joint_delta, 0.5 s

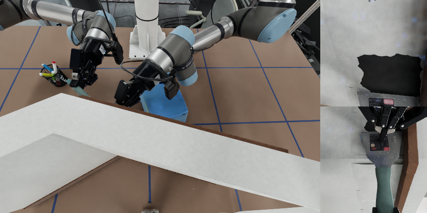R joints 21 -67 107 -67 15 -21, 567 -210 350, 98 -17 1, -1 0 100, 27. L joints -36 -144 -70 -167 -77 -118, 654 -96 349, 69 -69 -21, 15 -15 98, 1. Camera 803 9 703, -41 7 -91, 6 100 5

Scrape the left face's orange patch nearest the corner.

R504466517525504493474 L511472525502510504501
